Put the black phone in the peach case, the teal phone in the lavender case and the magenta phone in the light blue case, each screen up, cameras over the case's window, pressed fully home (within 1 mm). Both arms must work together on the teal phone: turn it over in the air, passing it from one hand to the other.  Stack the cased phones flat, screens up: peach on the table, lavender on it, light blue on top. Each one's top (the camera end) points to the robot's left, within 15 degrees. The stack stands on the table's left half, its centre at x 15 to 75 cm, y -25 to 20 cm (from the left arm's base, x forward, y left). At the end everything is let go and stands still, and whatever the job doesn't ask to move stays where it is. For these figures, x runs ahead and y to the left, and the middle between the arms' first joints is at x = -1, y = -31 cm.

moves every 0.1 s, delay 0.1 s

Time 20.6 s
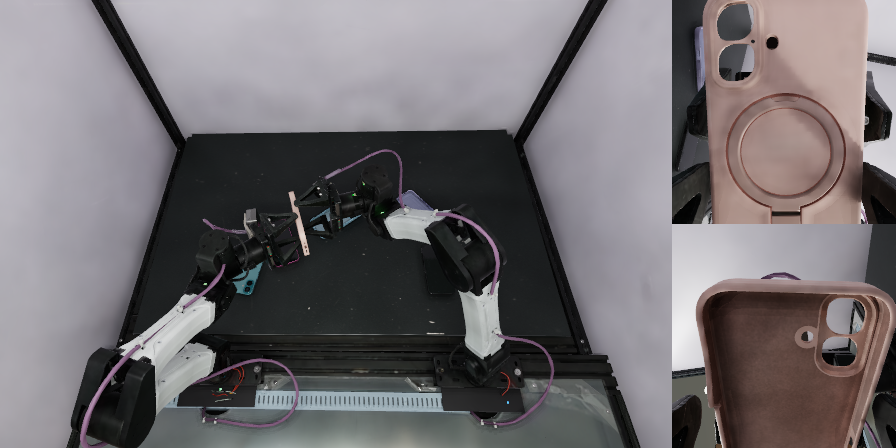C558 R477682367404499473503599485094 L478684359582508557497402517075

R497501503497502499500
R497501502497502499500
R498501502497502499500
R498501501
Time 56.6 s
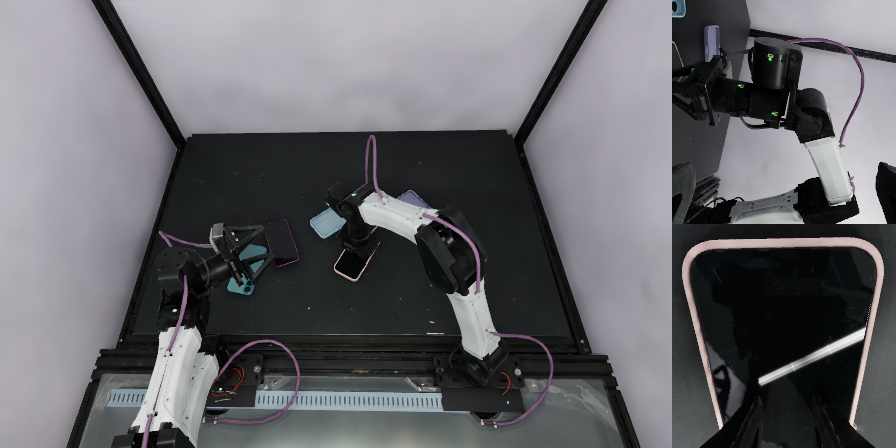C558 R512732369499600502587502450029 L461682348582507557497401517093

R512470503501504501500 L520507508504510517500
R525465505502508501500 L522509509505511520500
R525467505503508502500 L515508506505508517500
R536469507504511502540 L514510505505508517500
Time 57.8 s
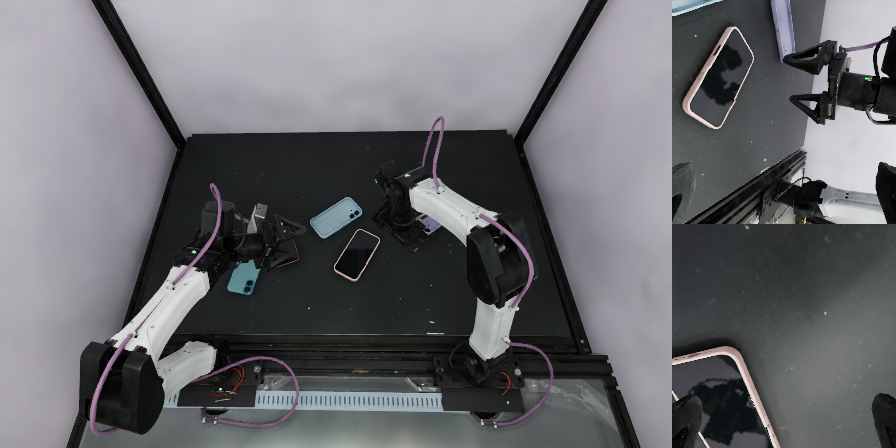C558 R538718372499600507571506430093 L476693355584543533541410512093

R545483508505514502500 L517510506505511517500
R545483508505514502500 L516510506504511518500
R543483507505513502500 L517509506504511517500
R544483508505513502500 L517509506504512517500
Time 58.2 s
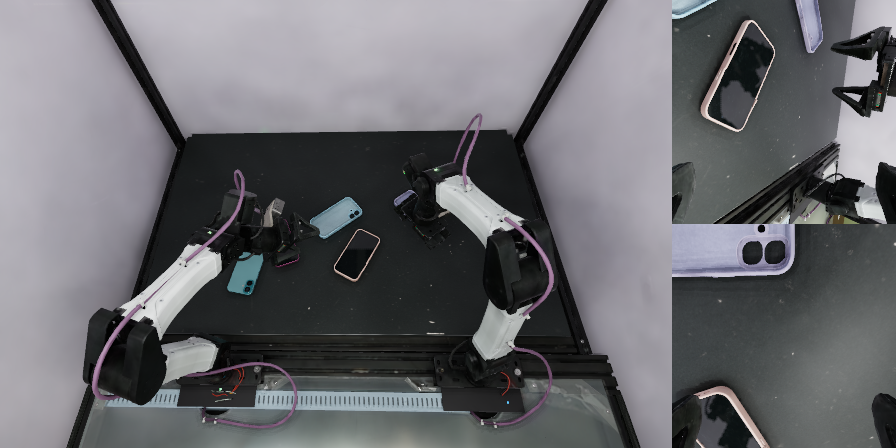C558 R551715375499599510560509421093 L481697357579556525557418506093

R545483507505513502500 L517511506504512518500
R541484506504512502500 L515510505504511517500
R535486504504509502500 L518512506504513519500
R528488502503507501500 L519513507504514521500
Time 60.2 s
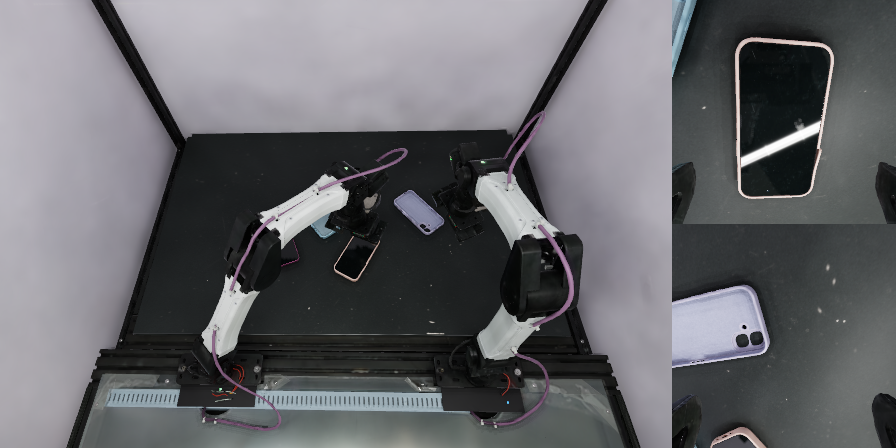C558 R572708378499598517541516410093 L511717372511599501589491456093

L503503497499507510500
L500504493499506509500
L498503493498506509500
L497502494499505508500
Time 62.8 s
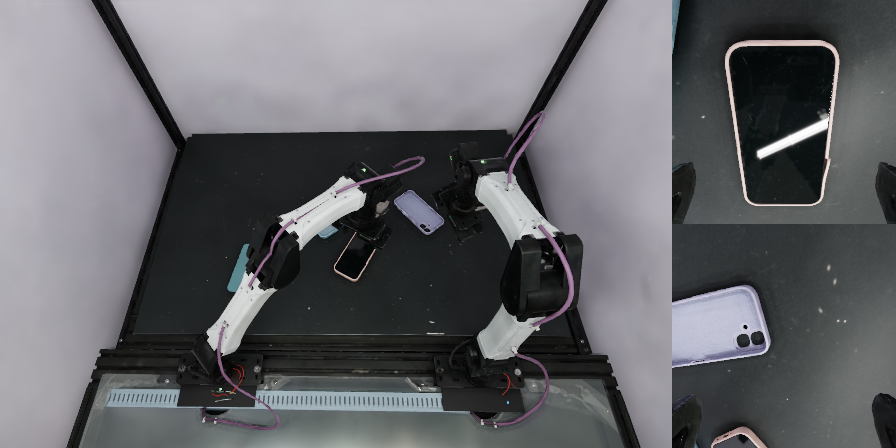C558 R572708379499598518541516410093 L513722372498600500586502449093

L501524505
L500525503
L499523503
L499521503
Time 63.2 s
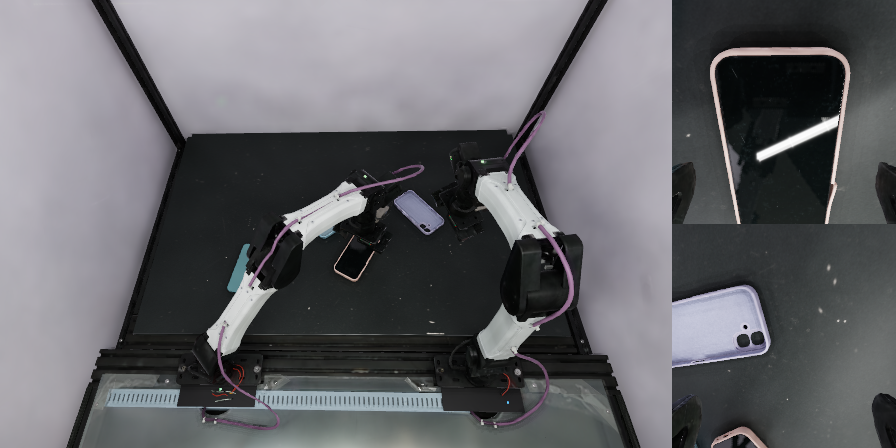C558 R572708379499598518541516410093 L514728372498600500586502449093

L498518502
L498518501
L497517500
L496518500
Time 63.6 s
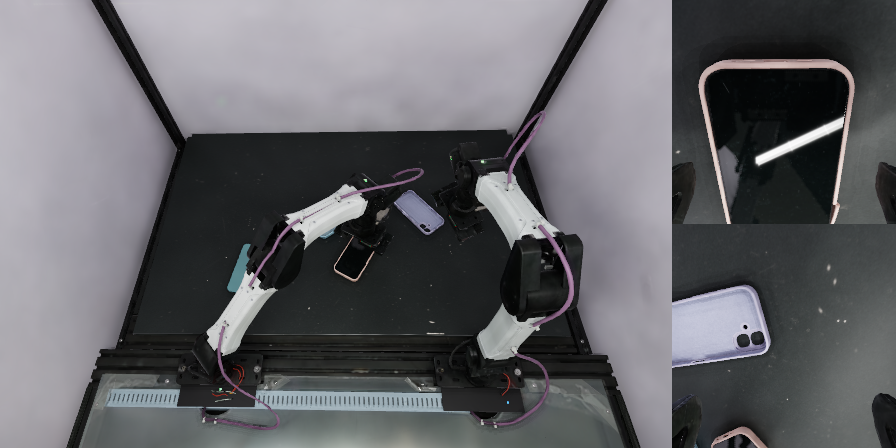C558 R572708379499598518541516410093 L515731373499600501586501449093

L495518500
L495516500
L496513499
L496510499
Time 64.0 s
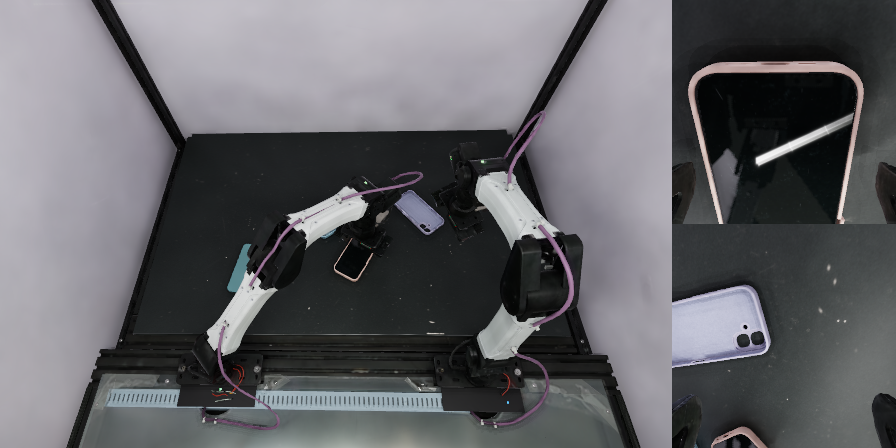C558 R572708379499598518541516410093 L514734373499600501586501449093

L495509499
L494509499
L494509499
L496507498
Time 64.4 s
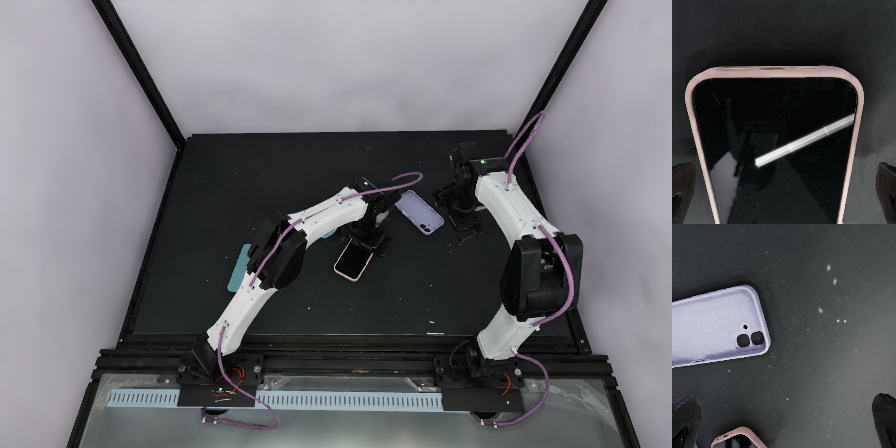C558 R572708379499598518541516410093 L514734373499600501586501449093

L498504499
hold
hold
hold
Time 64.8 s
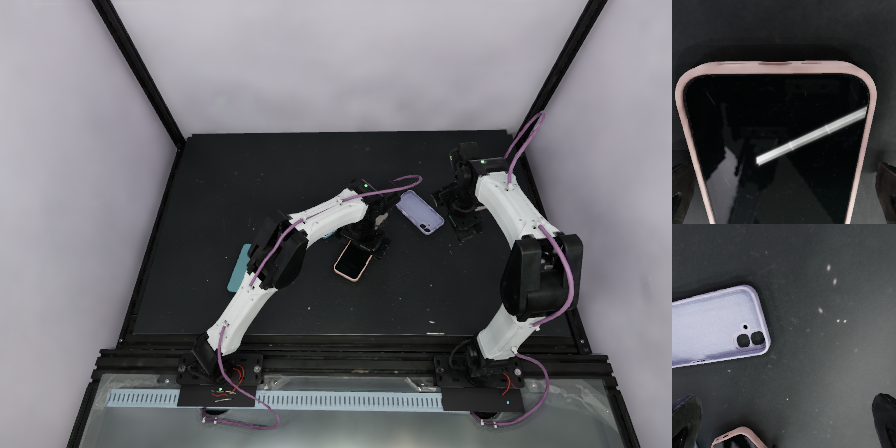C558 R572708379499598518541516410093 L514736372498600500586502448093

hold
L500499499500500500460
L499500499500500500460
L500499499500500500460
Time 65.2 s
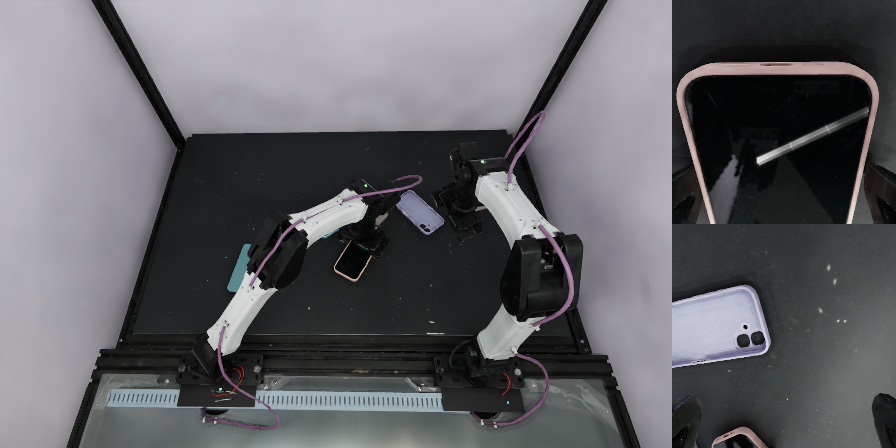C558 R572708379499598518541516410093 L514736373498600501586502448081

L500499499500500500460
L500499499500500500460
L500499499500500500460
R500500501500498500500 L500494500
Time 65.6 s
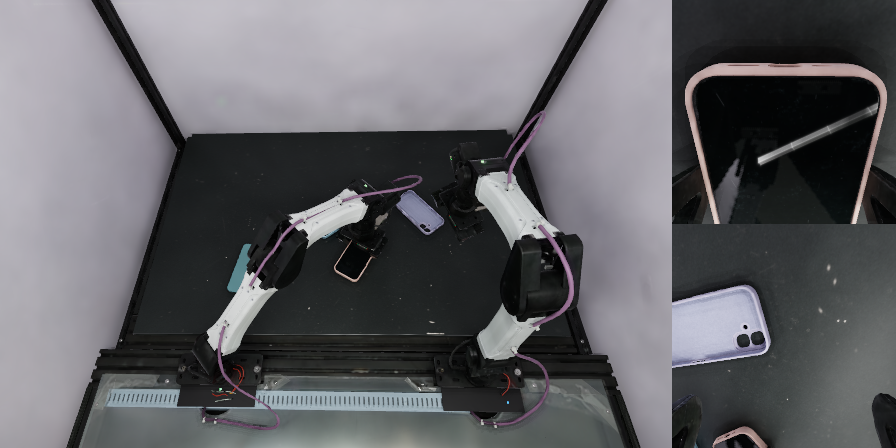C558 R572708379499598518541516410093 L514736373498600501586502448075

R499501503500495500500 L500489499
R497502507500489499500 L496475503500501500490
R494503509499482498500 L492461507500502500490
R495502507499484499500 L493462507
R494502507499482499500 L485463518502505498490
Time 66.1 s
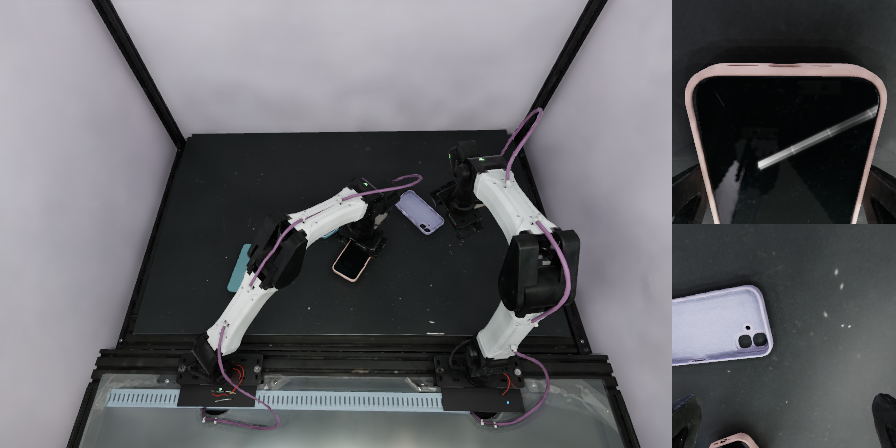C558 R572709381499599517547515413093 L513733372497600500585503447075

R493501506499481499500 L474472523501509499490
R492501508500479499500 L465473528501512500490
R492502505499483500500 L474473524501510499490
R491503505499482500500 L474473524502512498490
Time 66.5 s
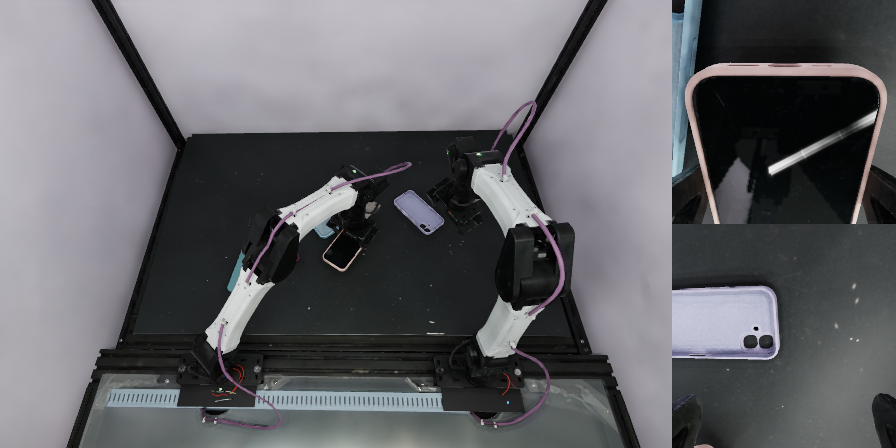C558 R571709383499599516559513421093 L505730379496600498582502443075

R490502506499481500500 L475473524503514497490
R489502508499479500500 L470476526503516497490
R490501505499482500500 L476477521503513497490
R490502504499481500500 L470477522503513497490
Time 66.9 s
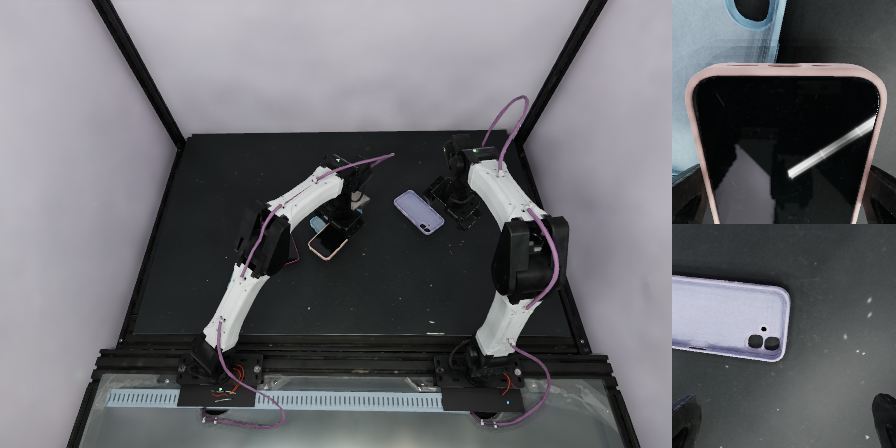C558 R570710386499599515570512430093 L497729385496600498575502434075

R491502504499480500500 L468476521504514497490
R490502506499479500500 L463476522504516497490
R491502505499482500500 L472474518504513497490
R490502505499482500500 L470470521506513496490
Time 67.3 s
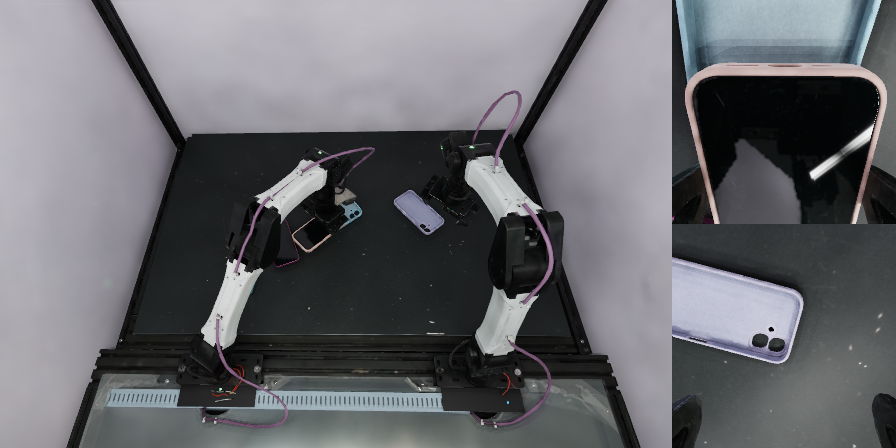C558 R569711388498599514579510439093 L488731390495600495569500427075

R489502505499481500500 L470468521507514496490
R489502507499479500500 L464468522507516496490
R490502505499482500500 L473468517507514496490
R491502504498481500500 L468470518507514497490
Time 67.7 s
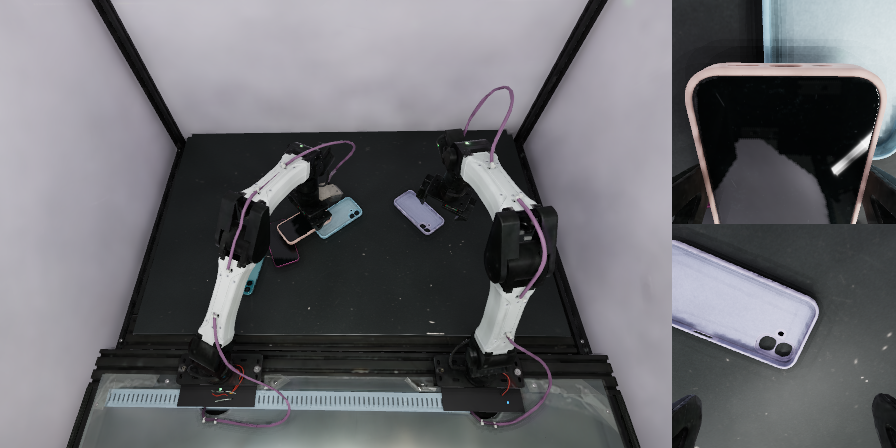C558 R567711391498599513588508453093 L476731395496600495559499419075

R490502504498481500500 L466471516506514497490
R489502506498479500500 L461471517506516497490
R490503503499482500500 L470471514506513497490
R490503503498481500500 L466470514507513497490
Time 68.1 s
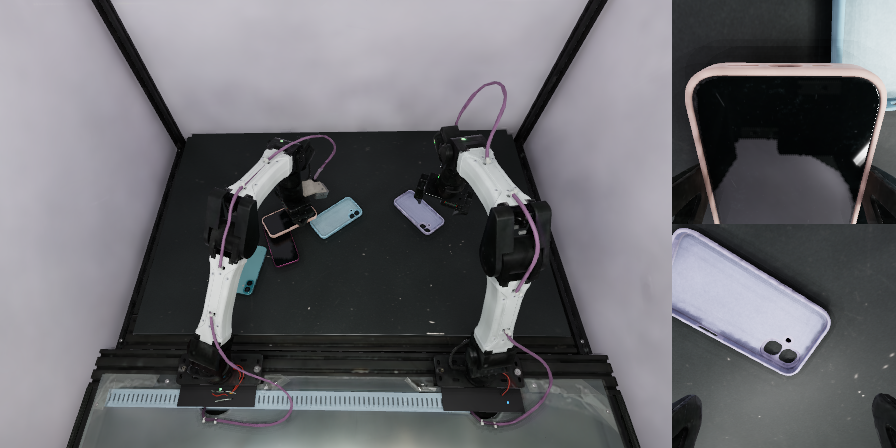C558 R565712393497599511594506466093 L465730399497600495550497413075

R490502503498481500500 L465470512507515497490
R490502506498479500500 L460470512507517498490
R491502504499482501500 L470470511507514498490
R491503503498482500500 L466471511507514498490
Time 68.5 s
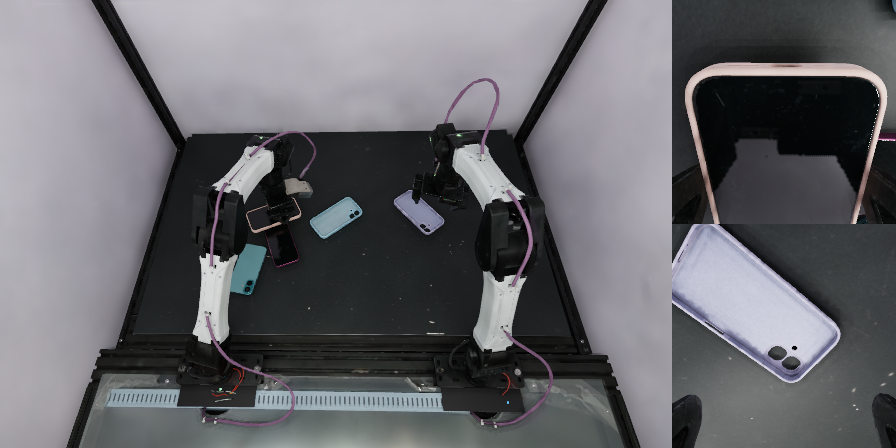C558 R563713395497599510598505480093 L453730401497600495539496408075

R491502503498481500500 L464472509507515498490
R489502506498479500500 L458472508507516498490
R490503503498482500500 L467472508507513498490
R491503502498482500500 L465471507507513499490
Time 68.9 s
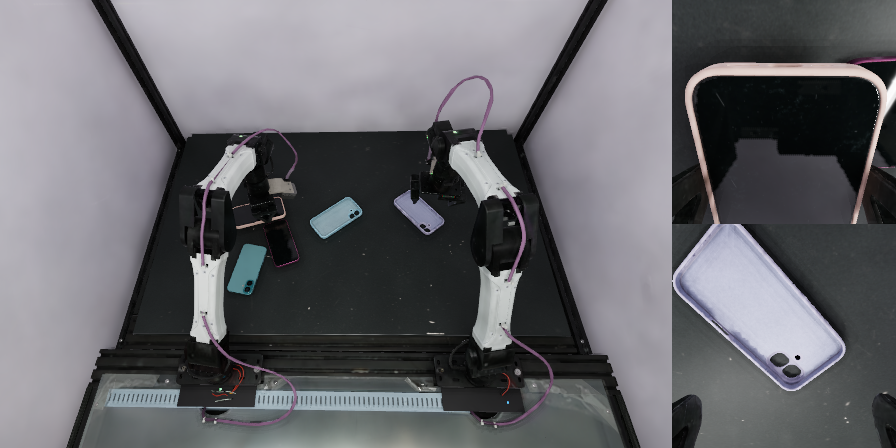C558 R562714398497600509600503494093 L442730403498600495529495404075

R491503503498481500500 L465472506507515499490
R491502506498479500500 L460472504507517499490
R491502504498482500500 L470472503507514499490
R491503503498481500500 L465474502507514499490
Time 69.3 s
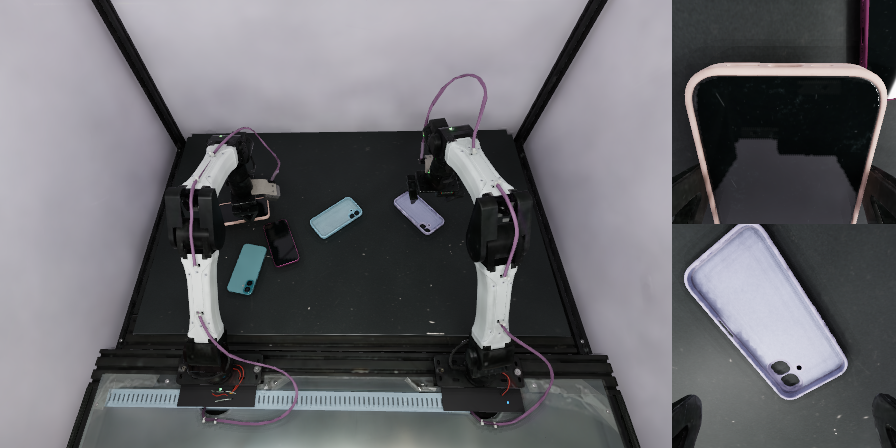C558 R560714400497600507600502509093 L431730403499600495517495402075

R491503502498480499500 L463476501507515499490
R491502504498479499500 L461478500507516500490
R492502503498483500500 L472478502507512500490
R492503502498482499500 L480485504507509500490
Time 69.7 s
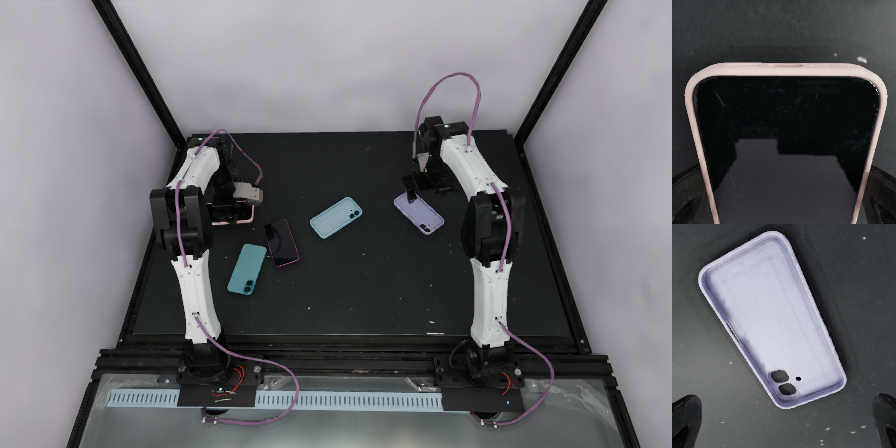C558 R558715402497600506597502524093 L420731401500600495506495400075

R492503502497481499500 L490490505507507500490
R492503503498480499500 L495494505507506500490
R493503503498483499500 L496491506507504500490
R494503500497483499500 L497489509508503500490
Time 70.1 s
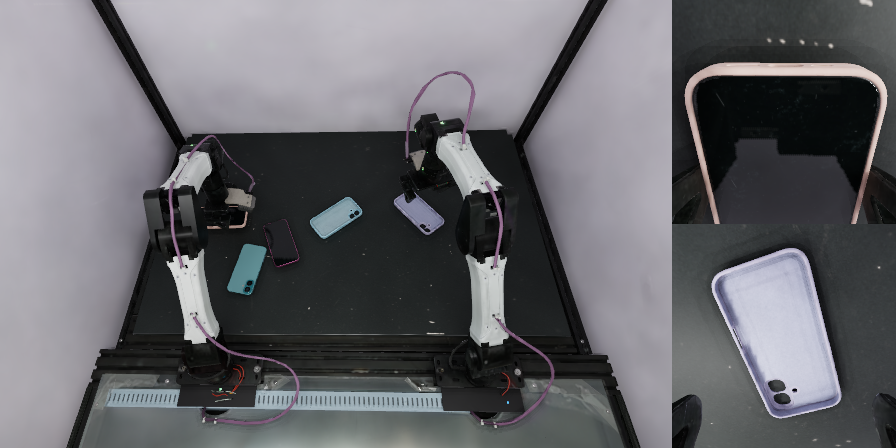C558 R557716404497600505593501537093 L416735400500600494500494400075

R495502501498484499500 L498487510508502500490
R494502502498484498500 L498490510508501500490
R494503500498485498500 L498492510507501500490
R494503500498486498500 L498494510507501500490
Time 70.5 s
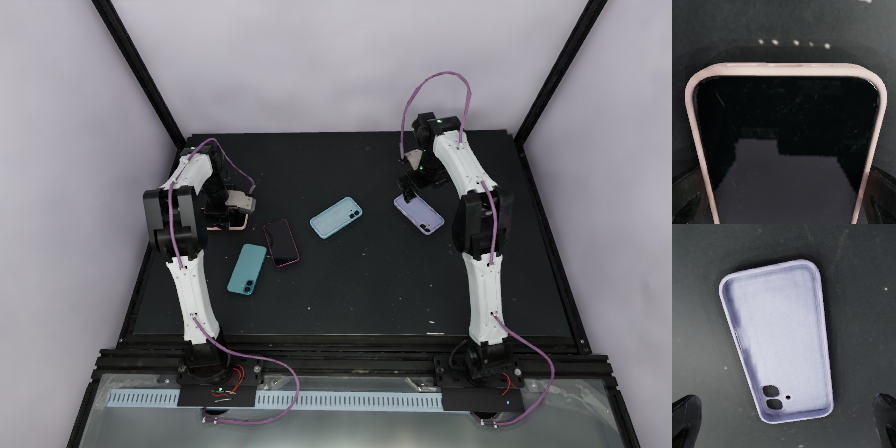C558 R556717406497600504588501548093 L416736399500600495499495400075

R495503500498486499500 L498497509506501500490
R496502501498486499500 L499499507505500500490
R497501500498489499500 L499499505503500500490
R497501498498492499500 L499498505
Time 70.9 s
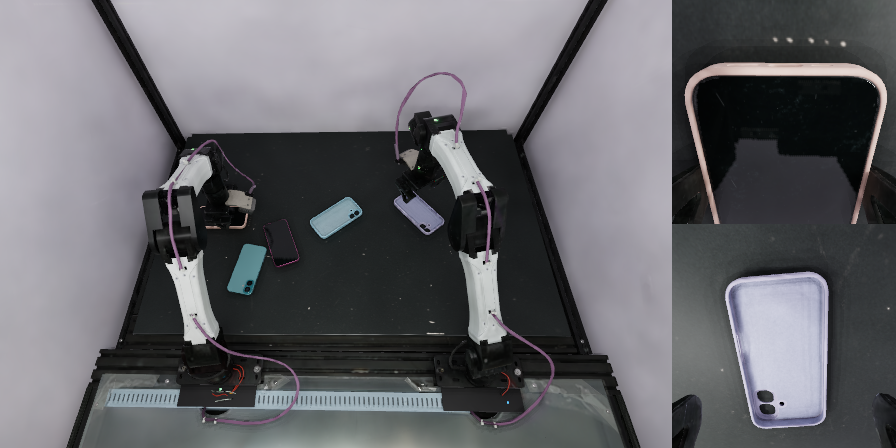C558 R554717407498600503582500557093 L416736401500600499498499400076

R498501495498495499500 L499498504
R498501495498496500500 L499498503
R497501496498496500500 L499498502
R497501496498496500500 L499498502
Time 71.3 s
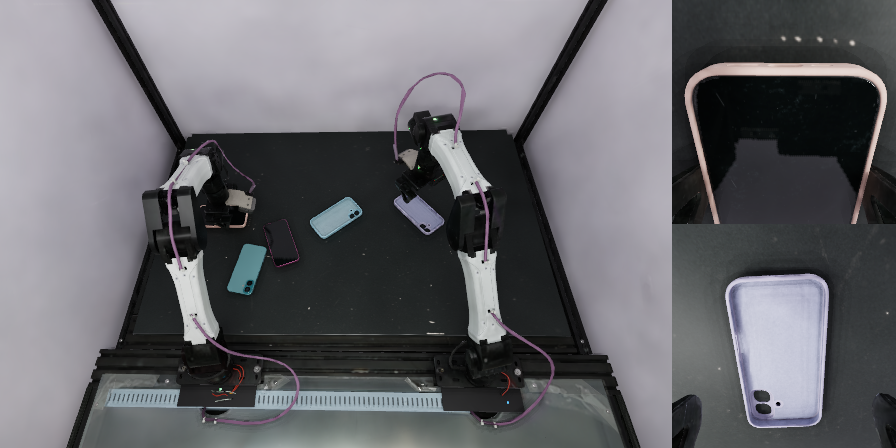C558 R555717407499600502581500559093 L416736402499600500498500400076

R497501497499497500500 L499498502
R498501498 L499498501
L500498501
L500498501
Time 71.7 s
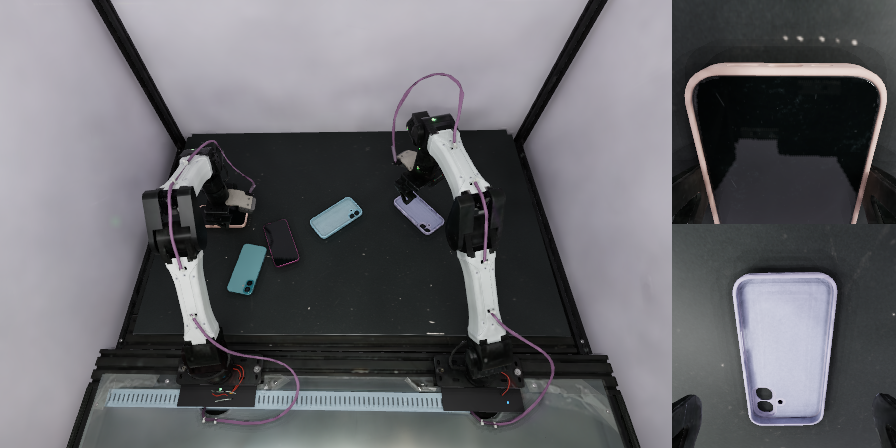C558 R554717406499600501579500562093 L415736402499600500498500400076

L500498501
L500498501
L500498501
L500498501
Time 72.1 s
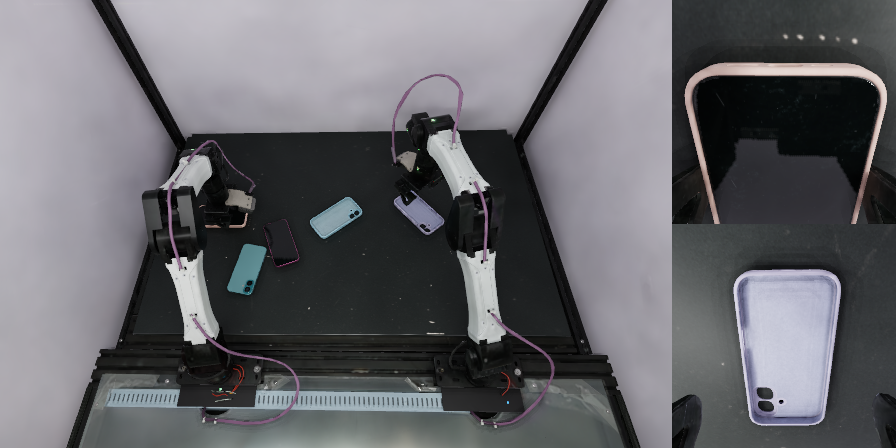C558 R554718406499600500578501562093 L415736402499600500498500400076

R500497502 L500498501
R500497502 L501498501
R500497501 L500498501
R500497501 L501498501
R500497501 L500498501
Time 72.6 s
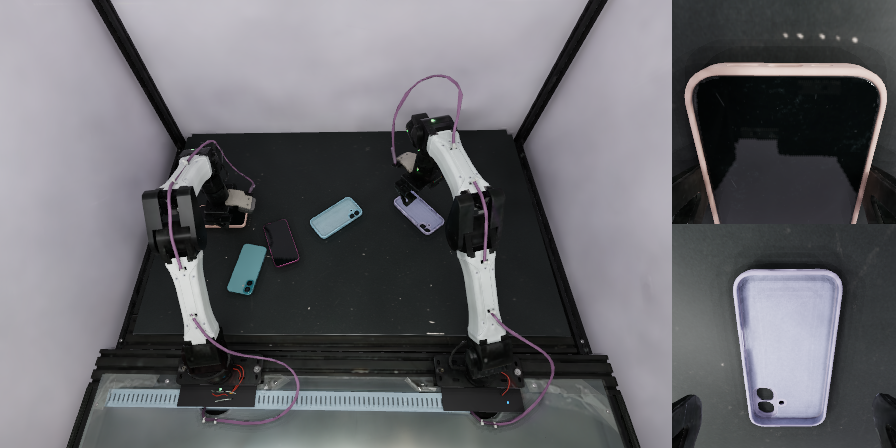C558 R554718406499600500578501562093 L415736402499600500498500400076

R500497500 L501498501
R500497500 L500498501
R500497500 L501498501
R500497500 L500498501
R500497500 L500498501
R500497500 L500498501
R500497500 L500498501501500500519
R500497500 L500499501501500500519
R500497500 L500499500501500500518
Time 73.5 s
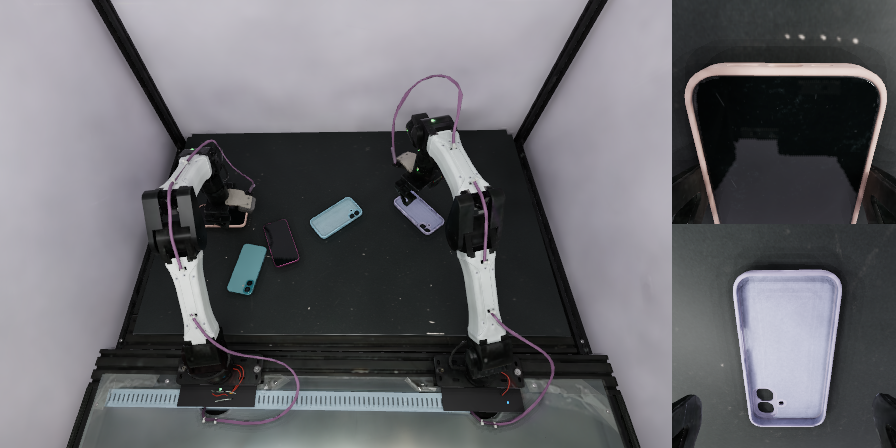C558 R554718406499600500578501562093 L415736402500600501498501400083

R500497500
hold
hold
hold
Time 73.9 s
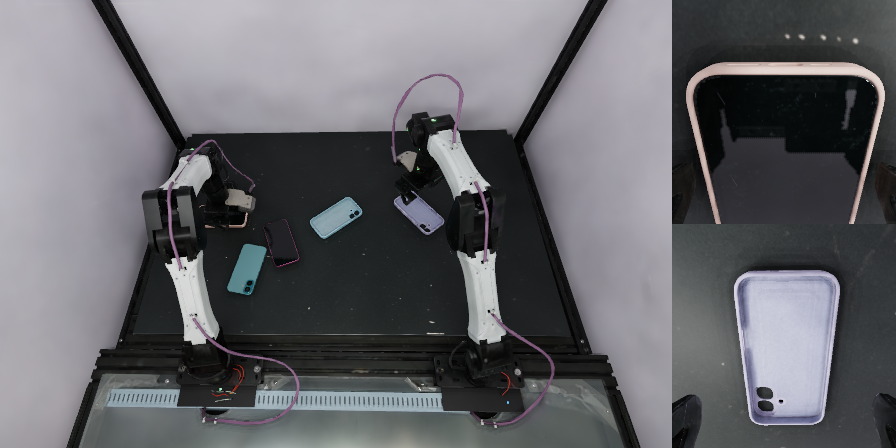C558 R554717406499600501578500562093 L415736402500600501498501400093

R500505500
R500508500
R500517501
R500524503500500501500
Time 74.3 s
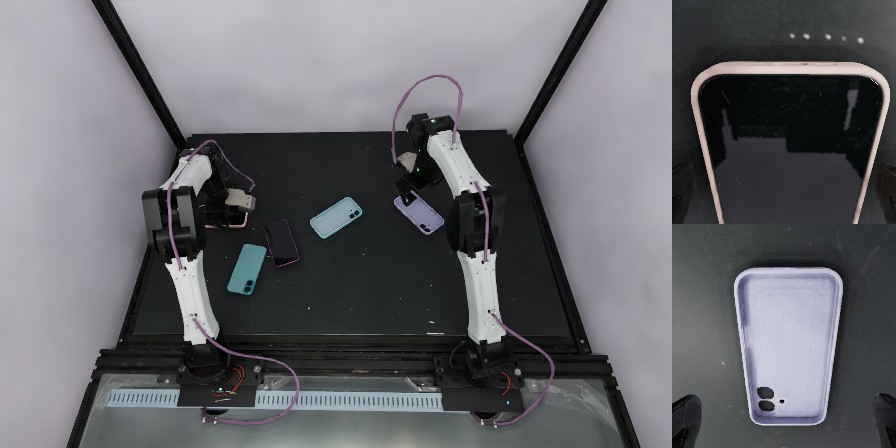C558 R554719405499600500578501562093 L415736402500600501498501400093

R500520504 L500500498
R499520505 L500500498
R498517506503500502500
R498518505
